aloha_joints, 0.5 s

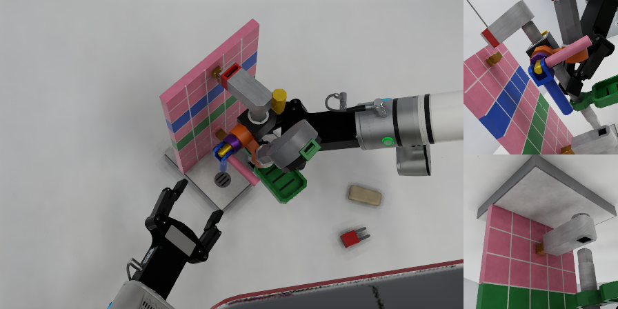R joints 36 94 -145 -45 -19 -49 237, 369 -21 160, 21 88 -43, -97 23 1, 16. L joints 5 -107 154 67 -44 38 56, 302 70 126, 80 -53 -28, -59 -62 -52, 58. Camera 100 55 831, 35 -6 -93, -16 -99 0
[0.082, -1.871, 2.689, 1.172, -0.764, 0.662, 0.979, 0.93, 0.629, 1.641, -2.529, -0.789, -0.332, -0.847, 4.131, 0.26]

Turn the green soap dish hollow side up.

[0.082, -1.871, 2.689, 1.172, -0.764, 0.662, 0.979, 0.95, 0.629, 1.658, -2.529, -0.752, -0.332, -0.864, 4.115, 0.00]
